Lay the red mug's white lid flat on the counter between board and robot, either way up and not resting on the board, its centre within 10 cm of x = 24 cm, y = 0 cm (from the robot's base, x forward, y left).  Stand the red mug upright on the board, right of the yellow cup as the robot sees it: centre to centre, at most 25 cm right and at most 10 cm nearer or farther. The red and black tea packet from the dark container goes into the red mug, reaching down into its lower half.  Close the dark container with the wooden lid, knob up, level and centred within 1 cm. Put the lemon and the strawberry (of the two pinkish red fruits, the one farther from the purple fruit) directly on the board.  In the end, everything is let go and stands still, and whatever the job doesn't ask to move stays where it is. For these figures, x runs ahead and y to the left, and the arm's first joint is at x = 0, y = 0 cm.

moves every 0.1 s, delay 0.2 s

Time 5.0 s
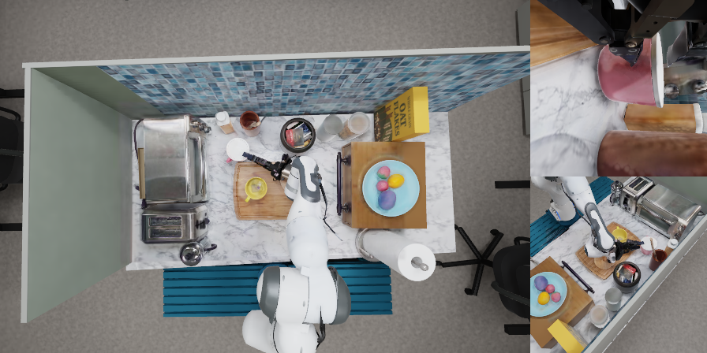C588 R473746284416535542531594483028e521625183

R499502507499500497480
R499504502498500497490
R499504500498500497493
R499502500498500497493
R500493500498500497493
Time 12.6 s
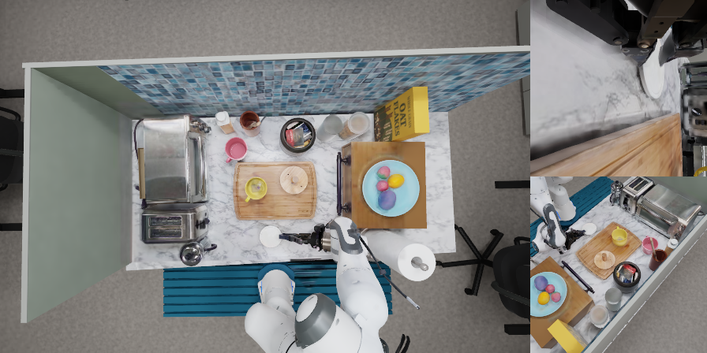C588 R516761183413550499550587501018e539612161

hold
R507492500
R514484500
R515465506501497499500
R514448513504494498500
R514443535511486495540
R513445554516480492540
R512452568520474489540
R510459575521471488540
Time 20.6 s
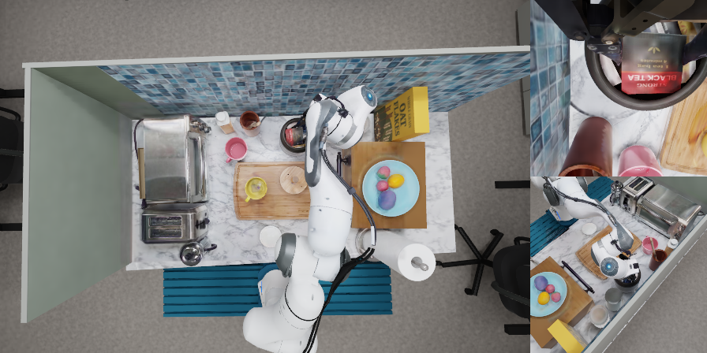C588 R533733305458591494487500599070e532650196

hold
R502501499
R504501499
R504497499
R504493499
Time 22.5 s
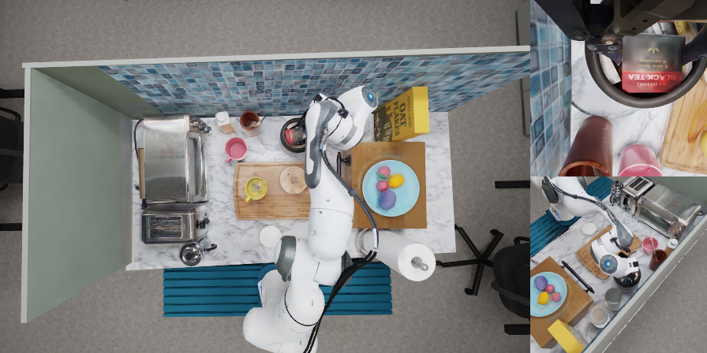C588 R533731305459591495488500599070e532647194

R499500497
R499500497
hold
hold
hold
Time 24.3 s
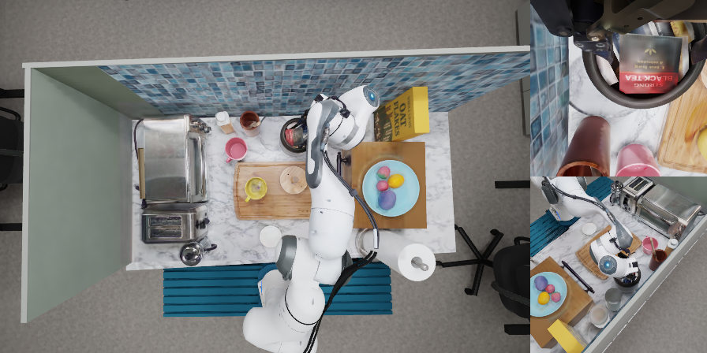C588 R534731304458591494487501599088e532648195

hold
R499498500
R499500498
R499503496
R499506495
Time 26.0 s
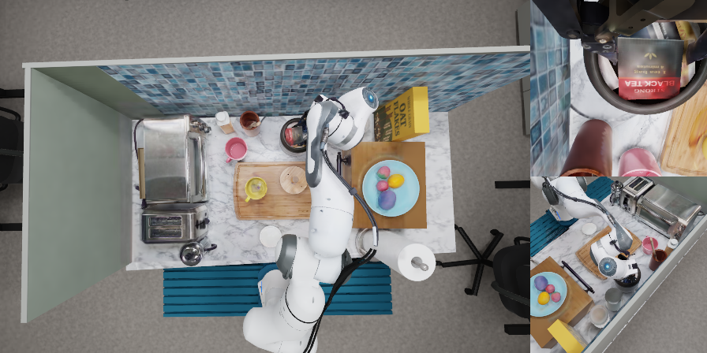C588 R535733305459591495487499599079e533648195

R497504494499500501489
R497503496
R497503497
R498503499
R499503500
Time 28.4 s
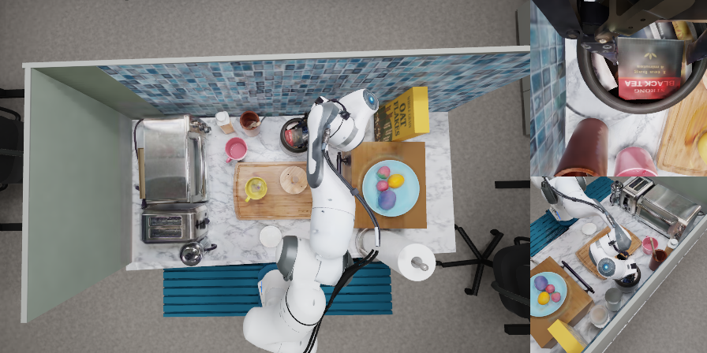C588 R534734303457590493486501599079e533647194

R499460498504496495490
R490464487507492492490
R480468474511486488490
R481474467511486487490
R472477453513481483490
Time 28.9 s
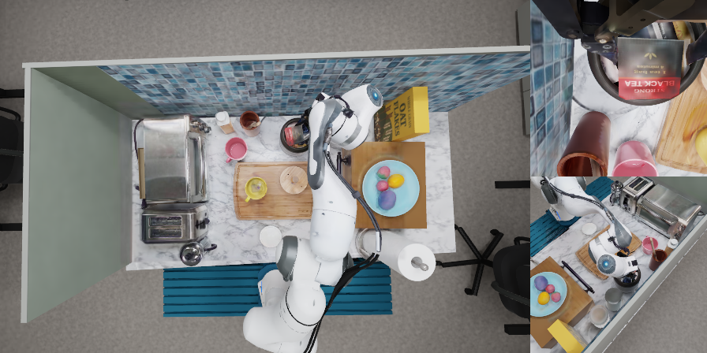C588 R532727305459591497480494598079e531643192

R477484449510484485490
R469489438513479482490
R477496442510483485490
R467494442516478482490
R458489442521473479490
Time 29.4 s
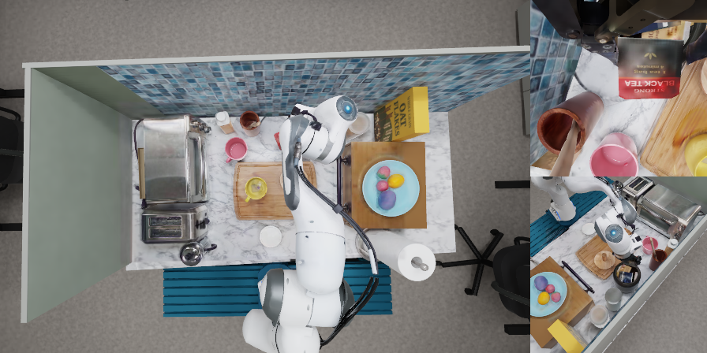C588 R520723297472596505458484589079e521620178

R444486449525468475490
R433484453527466474490
R429484467529465474490
R430487481529464474490
R434490499529464475490
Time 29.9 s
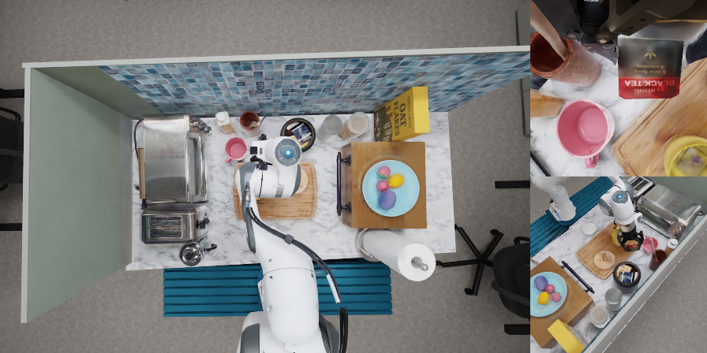C588 R496724285491597524424478561079e511606161

R439491513528467478490
R455491514521477485490
R460492522519480488490
R472491521515485492490
R466492529517483491490
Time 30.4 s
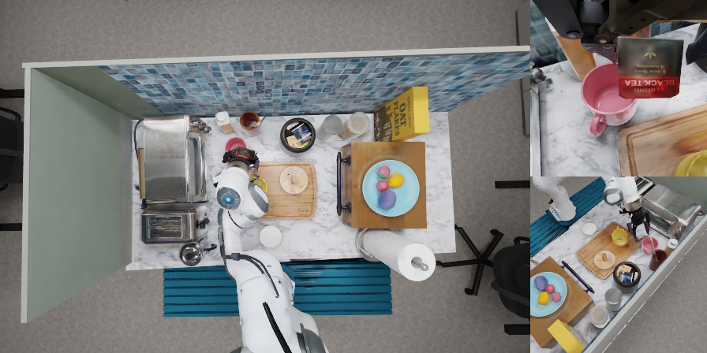C588 R474726286502587550402490520079e504604157

R469492527514486493490
R471503526513488495490
R473514523511490496490
R481510518508494498490
R486503515505497501490
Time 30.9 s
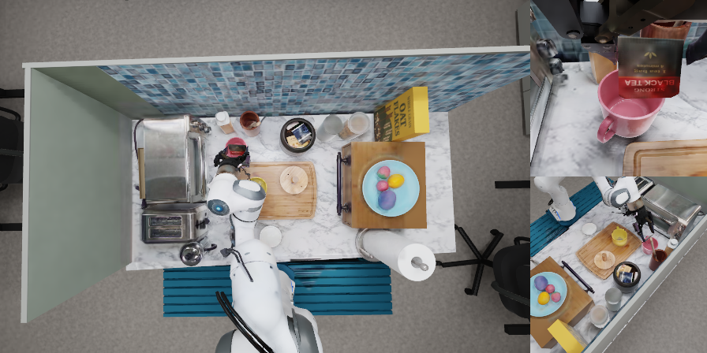C588 R465730292501578562400501501079e500608163

R489492512504498502490
R492485510504498503490
R494483507504499503490
R495483505503499503490
R496486503503499502490
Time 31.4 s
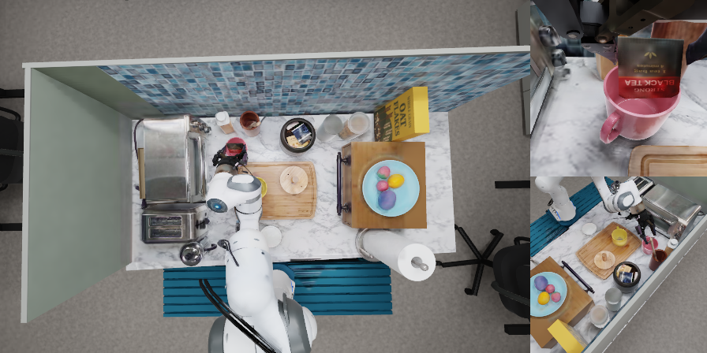C588 R462734295500577564400502498079e496611168

R497490500
R499493498
R500496497
R501498497
R501500497
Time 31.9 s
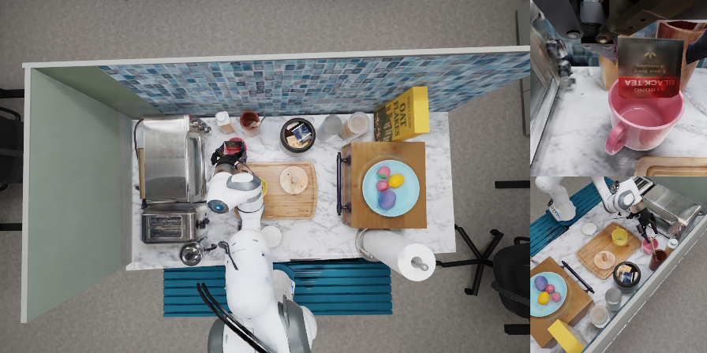C588 R461730297498575566400500497079e496611167

R502501497
R502502497
R502502497
R501501498
hold
hold
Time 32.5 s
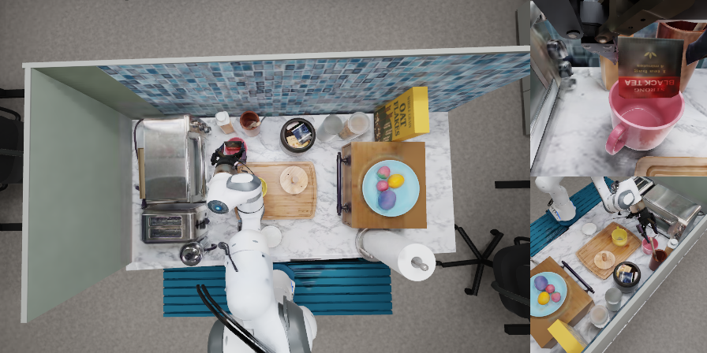C588 R461730296498575566400500498079e496611167

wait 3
R501510502
R502520503
R502531504
R500539505
R496538508
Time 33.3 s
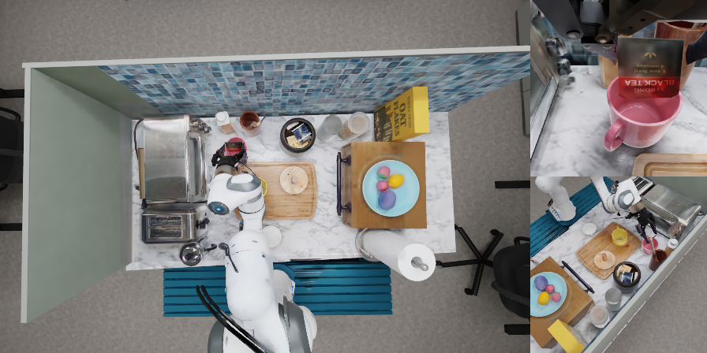C588 R463733294499575566400501498079e496612168

R493535511
R492529512
R494527511
R494519511
R494513510
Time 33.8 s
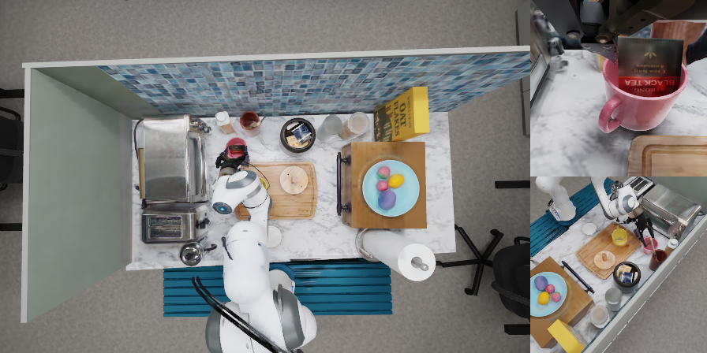C588 R463743294500575566400501498079e494615172

R493509510
R493507509
R493507508500500501514
R494506507500499501505
R495506505499500501505
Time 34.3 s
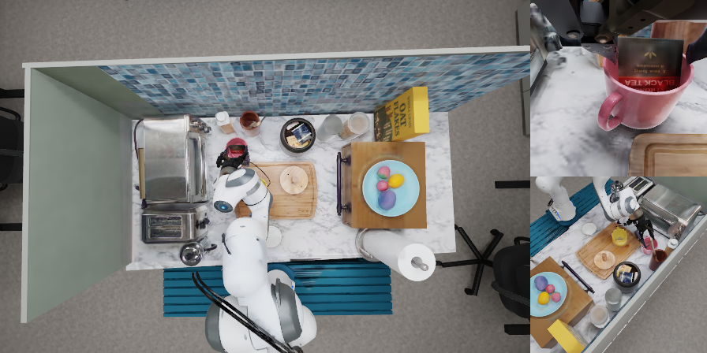C588 R463745295500575566400501498079e493617174

R497504503
R499504500
R499501499
R500501497
R500501497
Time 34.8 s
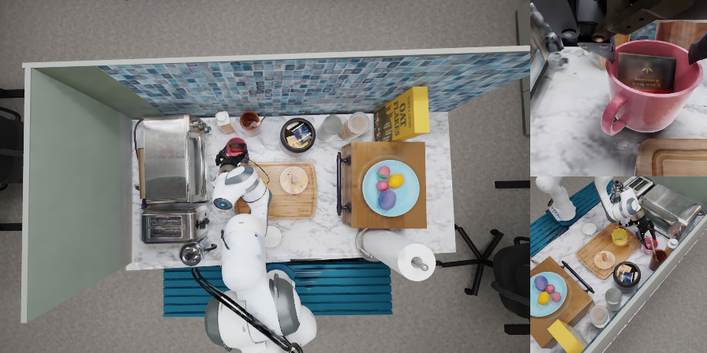C588 R462746297499575566400500498083e492619176

R500501497
R501501497
R501501497
R501501497
R502501497
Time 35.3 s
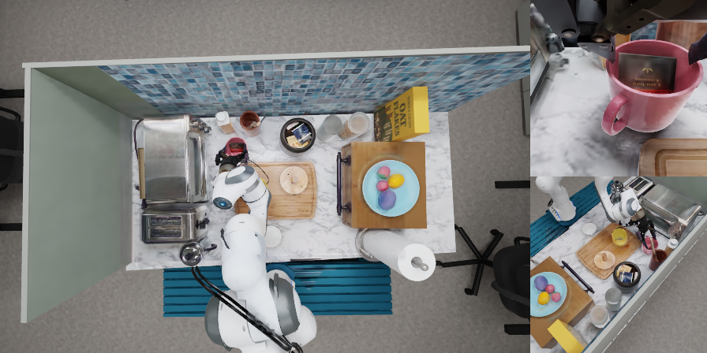C588 R461746297499576566400500499083e492619176

R502501497
R502501497
R502501497
R502501497
R502501497
R502501497
R502501497
R502501497
R502501497
R502501497
R501501498
hold
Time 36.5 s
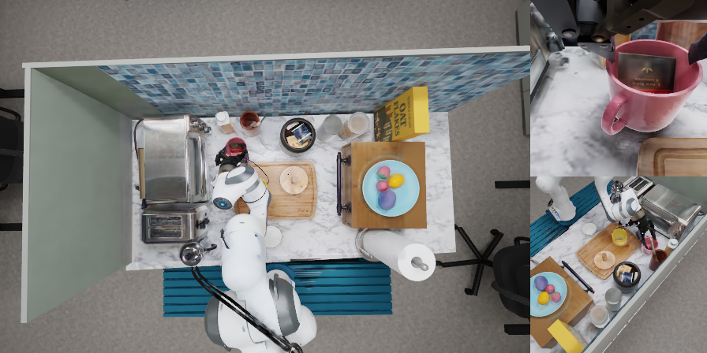C588 R462746297499576565400500498083e492619176

hold
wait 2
R500491500
R500482500
R505465497500504502500
R510449496500508505500
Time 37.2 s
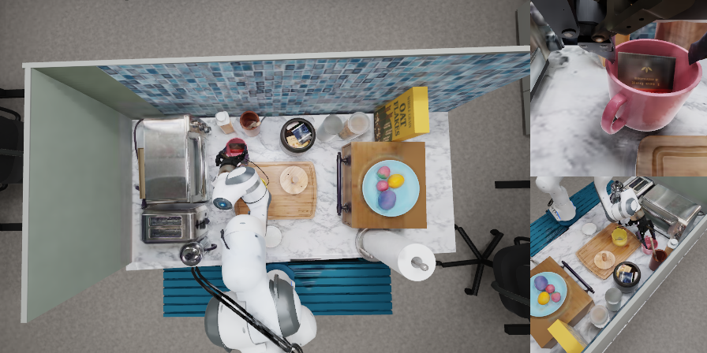C588 R462746296499576565400500498083e493617174

R523450490499520511477
R535457484497531515477
R546470478495539517479
R548479475494542518488
R547483474494543519500
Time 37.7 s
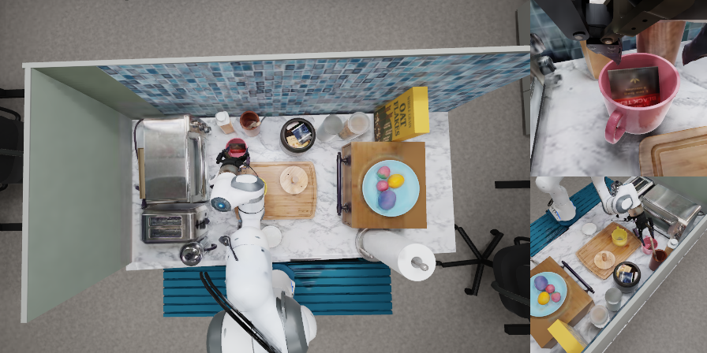C588 R469738291504580559404487525062e496611167

R546484475494544520500
R545483475495545521500
R545483475495546521500
R545482475495547521500
R545482475494547521500
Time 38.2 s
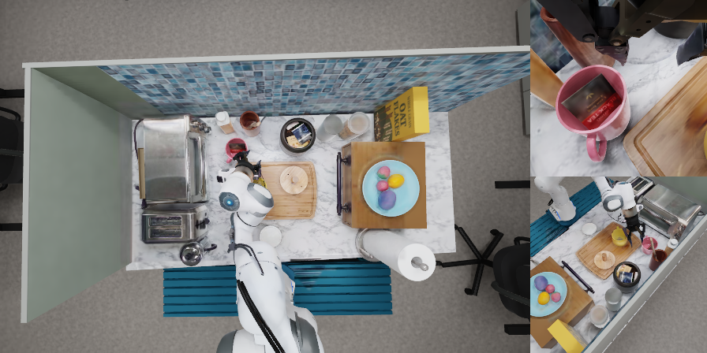C588 R487738280512589545436472572060e502606160

R545482476494547521500
R545481476494546521500
R545482476495546521500
R545482475495546521500
R545482475494546521500
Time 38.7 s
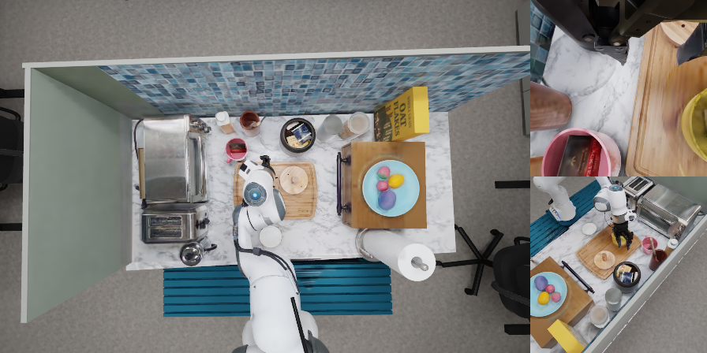C588 R506739269508596528494473596060e508602154

R546481475494546521500
R547481476494546521500
R548481477494545521500
R541481482495539518500
R534481487496533515500
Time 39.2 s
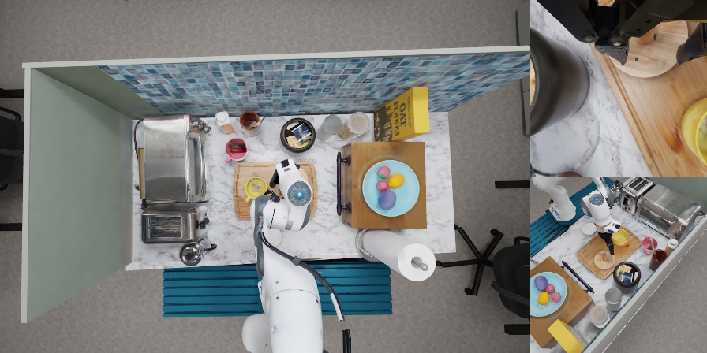C588 R525739256494599516553489584060e513601149

R519481496498522509500
R507481504500513505500
R499481509501507502500
R496482511501504502500
R497482511501503501500
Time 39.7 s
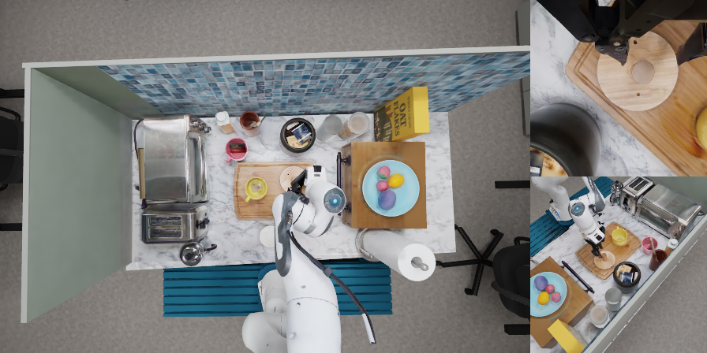C588 R535739250487598514573500568060e516600146

R497482511501503501500
R498483511
R499487509
R501493506
R503499502
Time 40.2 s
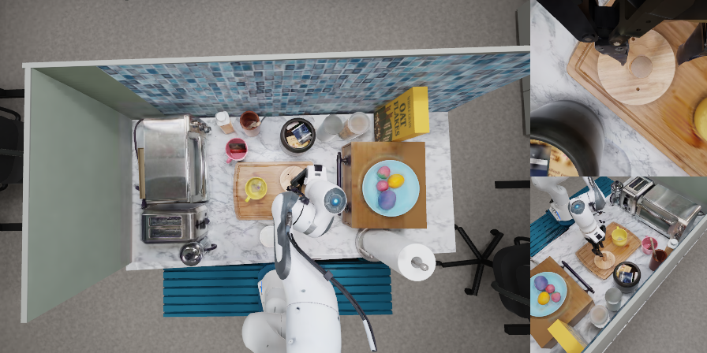C588 R533735252486598516575500566060e515600145

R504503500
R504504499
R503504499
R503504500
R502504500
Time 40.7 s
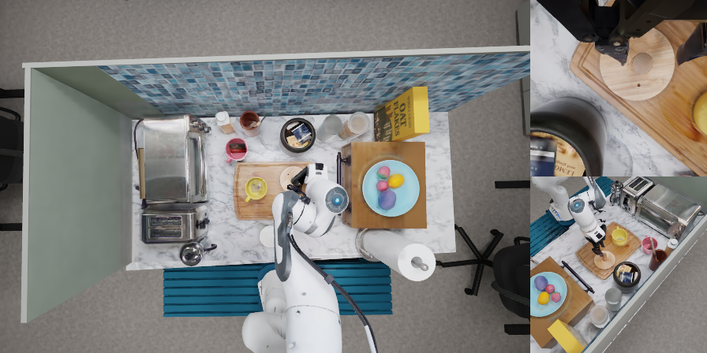C588 R533734253486598516576501565060e515599145

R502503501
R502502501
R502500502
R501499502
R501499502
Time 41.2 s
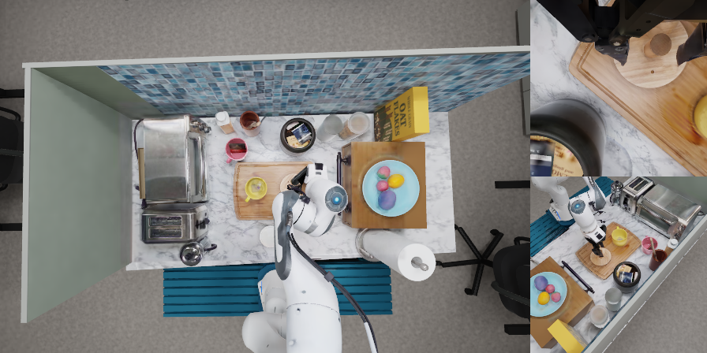C588 R534735252486598515575501566060e515600145

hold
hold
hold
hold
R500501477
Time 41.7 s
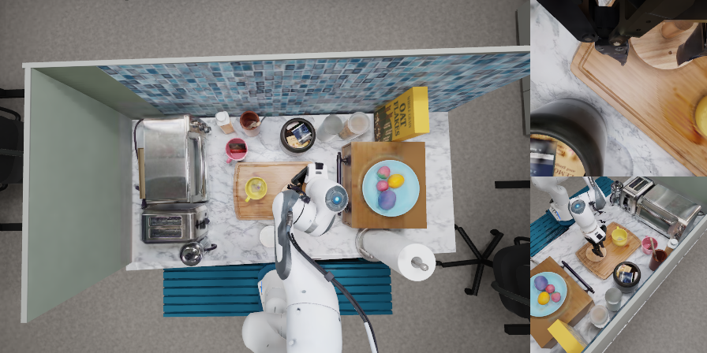C588 R534734253486598515575500566060e515599145

R500501454
R500500437
R500496428
R498493445503499500500
R497492464504498500500
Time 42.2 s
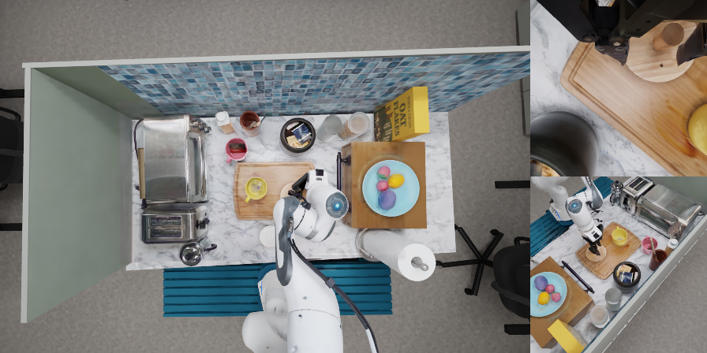C588 R535737241486598512576503565060e515598140

R497493481504498500500
R498496490504498499500
R500498493503498499500
R500499494503498499500
R500499495502498500500
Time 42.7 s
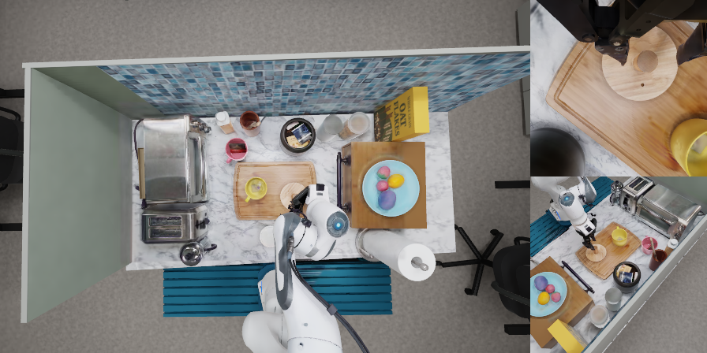C588 R534735233486598514576502565060e515597130

R500498497
R499497499
R498498501
R497499501
R498500501
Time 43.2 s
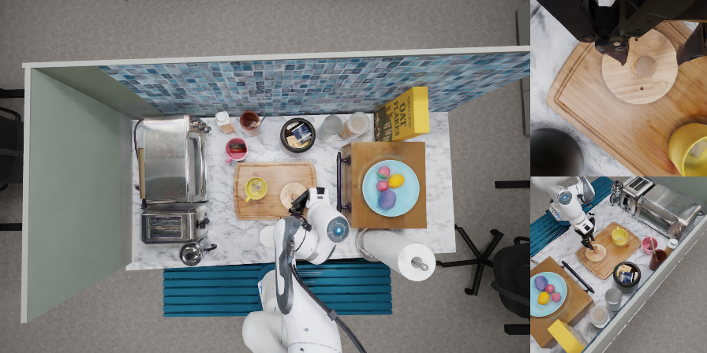C588 R535734232487598515575500566060e514596128

R499501501
hold
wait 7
R498511503
R497521504
R497529505
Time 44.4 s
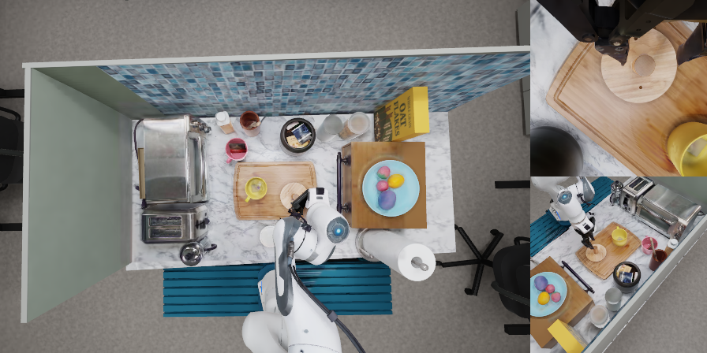C588 R534734232486598515575500566060e515597129

R497533505
R498532504
R499530504
R500520503
R501511503
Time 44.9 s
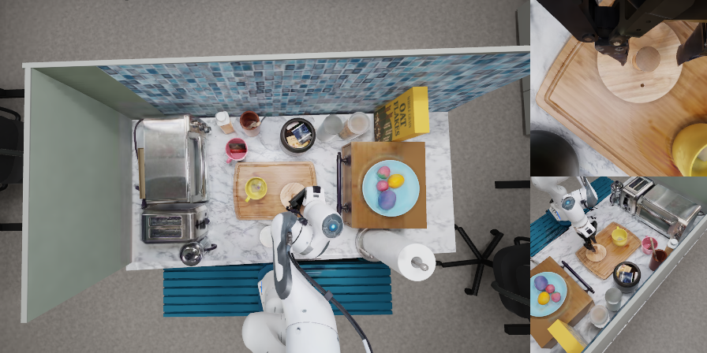C588 R532745233486598515576501565060e515597136

R501504503
R501500504
R500499504501499500460
R500499504501499500460
R500499503501499500460
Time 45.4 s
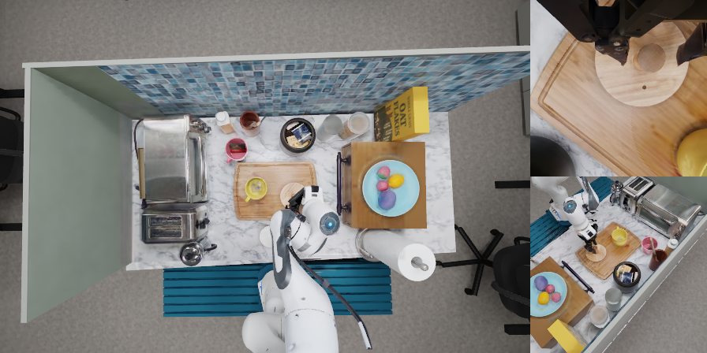C588 R533748233486598515576501565057e515598140

R500499503501500500460
R500499502500500500461
R500500501500500500469
R500500501500500500470
R500500501500500500470
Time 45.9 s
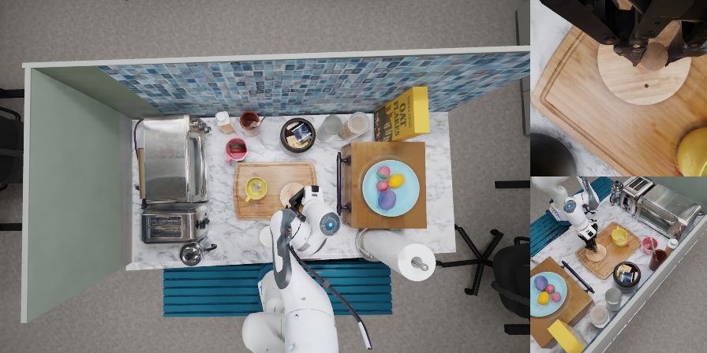C588 R533747233486598515575500566030e515598139

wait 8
R500482501
R500463503
R500443517
R501428529
R503423542
R506425549
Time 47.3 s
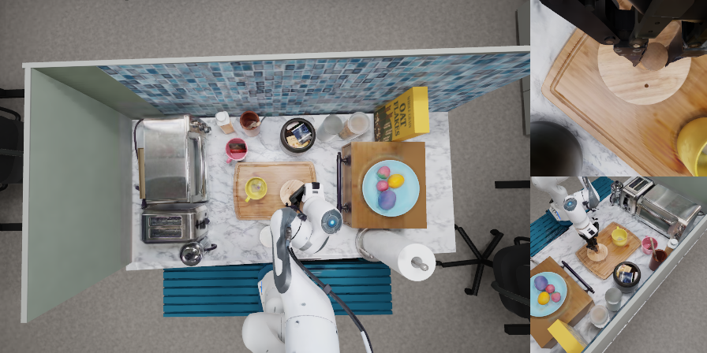C588 R532737240485597517574499567030e515598137

R507433556497502499490
R508441561496502498490
R509454569495502498490
R510464575494502497490
R511478582494502497490
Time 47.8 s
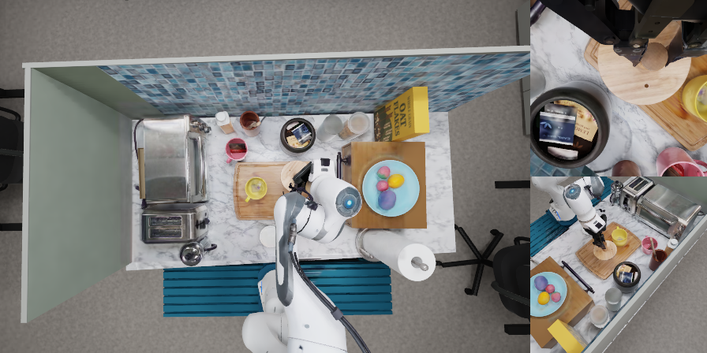C588 R532710262484597520574498567030e515599140

R512489587494502497490
R512503590494503497490
R513513591494503498490
R512525573495503498490
R511533554495503499490
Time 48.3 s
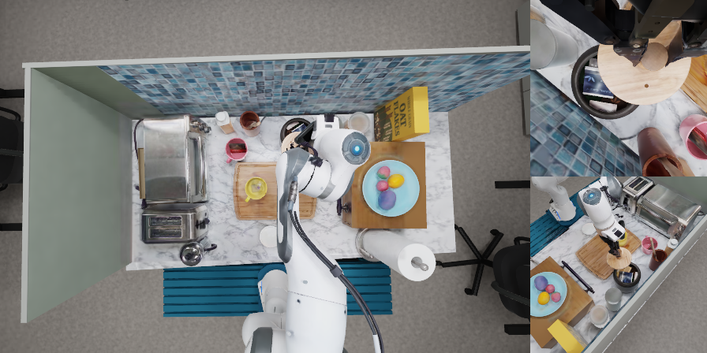C588 R532703292485597519574498568030e516608162

R510531530495503499490
R509523514496503500490
R507510504497504500490
R506500499497504501490
R505496497498504501490
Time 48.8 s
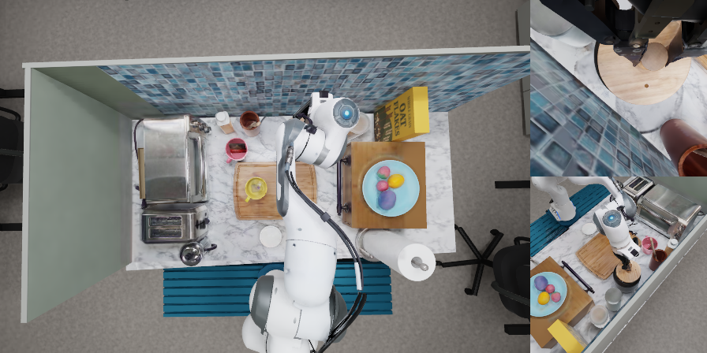C588 R534715307486598517573498568030e517619179

R504496496498504501490
R504498494497504501490
R503498494497504501490
R503498494497503500490
R503499496
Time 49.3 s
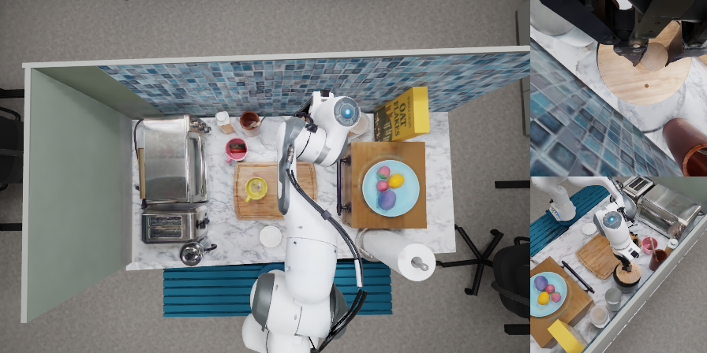C588 R534714307486598517574499567030e518620180

R503500497
R503501498
R502501499
hold
hold
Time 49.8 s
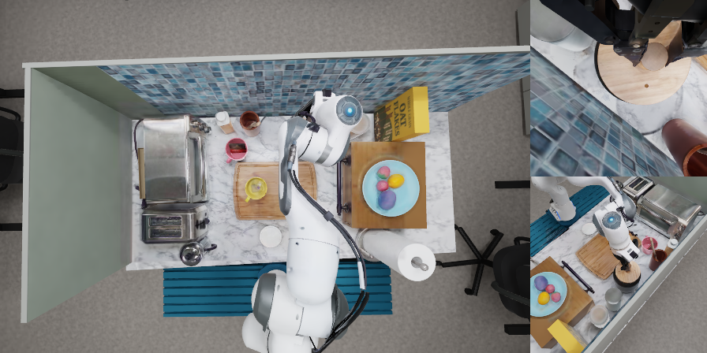C588 R535714306486598515576500565030e519620180

hold
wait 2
R500503500
R500505500
R500507500
R500509500
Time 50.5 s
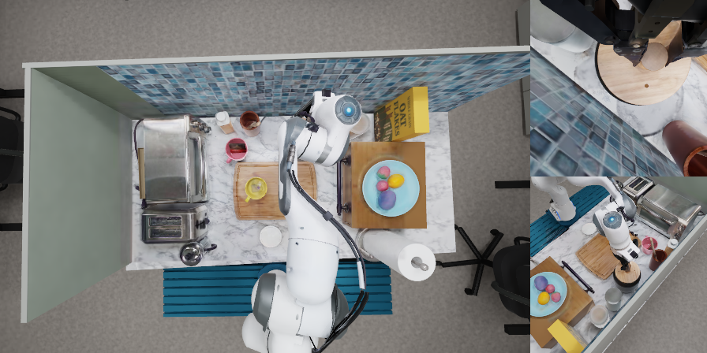C588 R535714306487598515576500566030e519620180

R500509501
R500509501
R500507502
R500504502
R500502503
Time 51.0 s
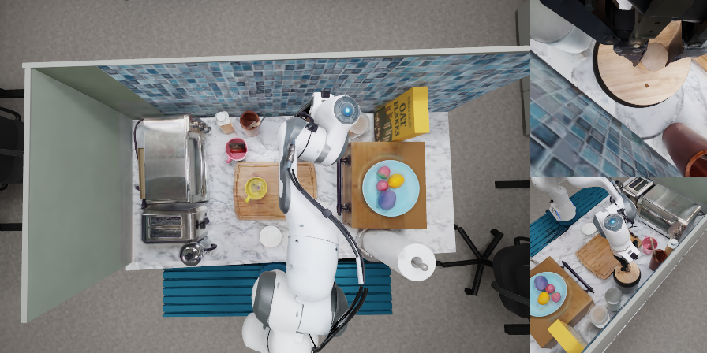C588 R535717305487598514576501566030e519621180

R500502503
R500502503502500500532
R500502503502500500532
R500502503502500500532
R500502501502500500524
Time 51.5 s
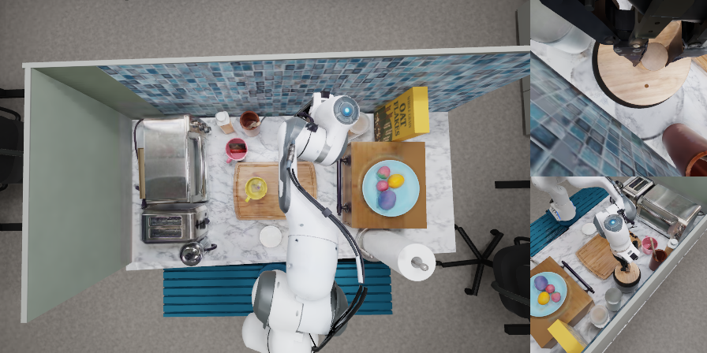C588 R535717305487598514576501566037e519621180

R500503500501499500516
R500503498501499501507
R499501498
R499500498
R499498498
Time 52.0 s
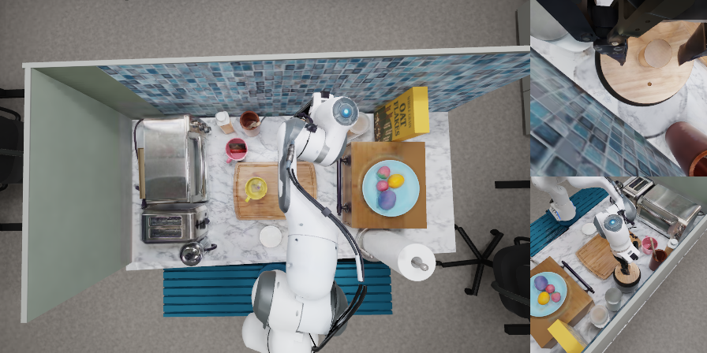C588 R535718306487598515576500565062e519621180

R498498498
R498497498
R498497499
R498498499
R498499499
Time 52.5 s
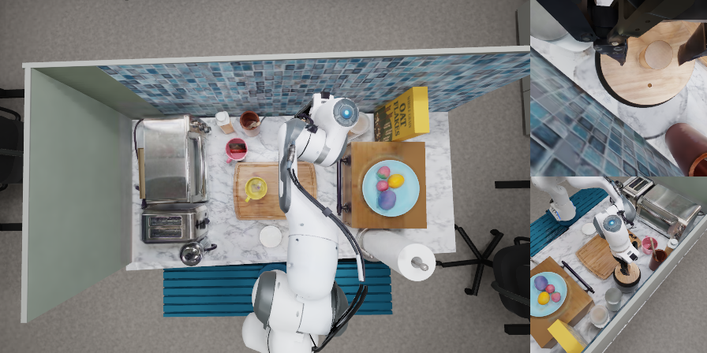C588 R535718306487598516575500566062e519621180

hold
hold
hold
hold
hold
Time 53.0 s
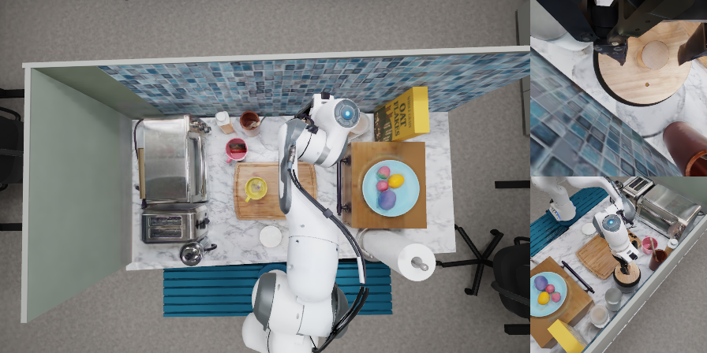C588 R535717305486598516575500566062e519620179

R502483499
R504466497
R499452490500498499500
R493445482499496498500
R470465468498489496472
R452488457497483493472
R436513449497478491474
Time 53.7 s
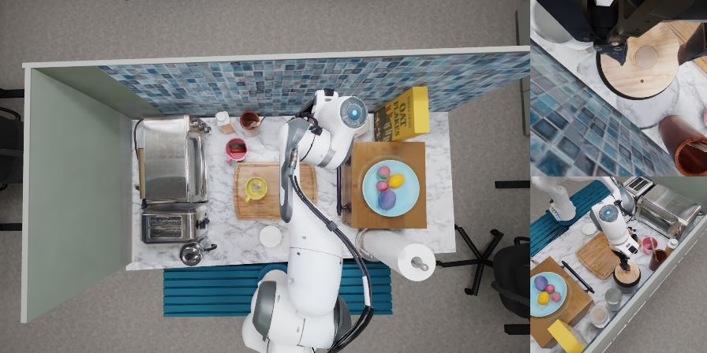C588 R533703304485597519573498568059e517615174

R430526447498476489484
R431532452499475489493
R434534456500476489500
R437537464501476489500
R439539472502476489500
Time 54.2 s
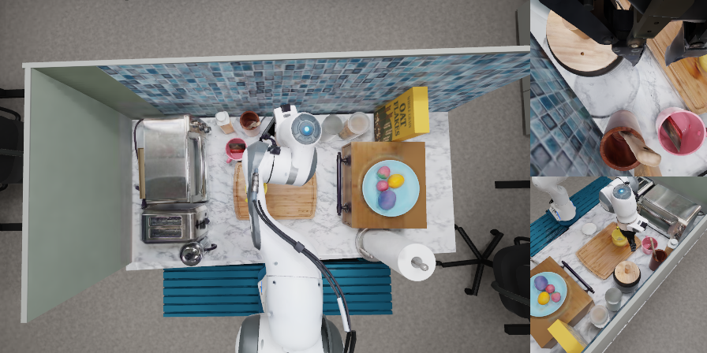C588 R504710288488598513549495587033e510608164

R440543480502476489500
R440545486502475489500
R442546494502476490500
R443548500502476490500
R453544506502480491500
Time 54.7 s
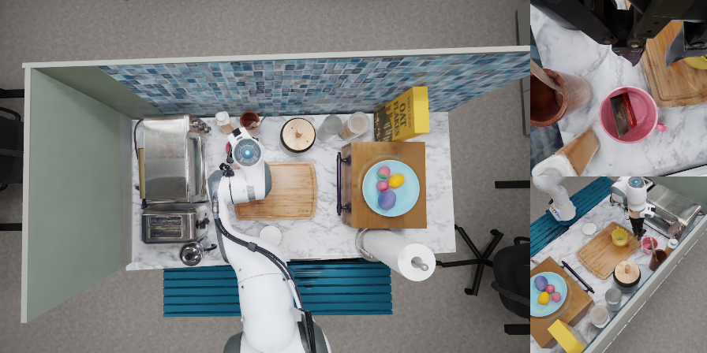C588 R477726278494599511520490598033e503607162

R461539510502483492500
R479526513502489494500
R493513515502494496500
R502503517501497497500
R505499517501499497500
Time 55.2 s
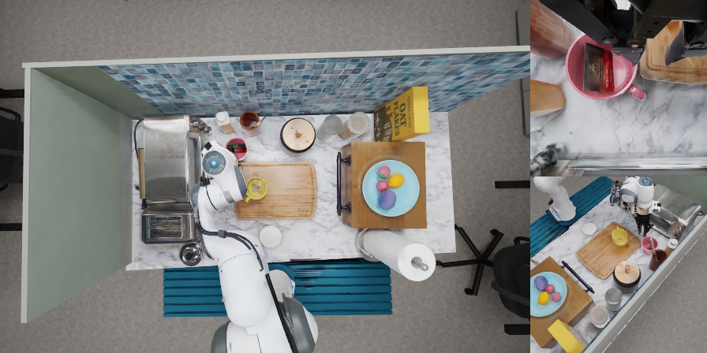C588 R461739275498599512499488599033e498611167

R506498516501499497500
R506500514
R506502511
R504502507
R502502503
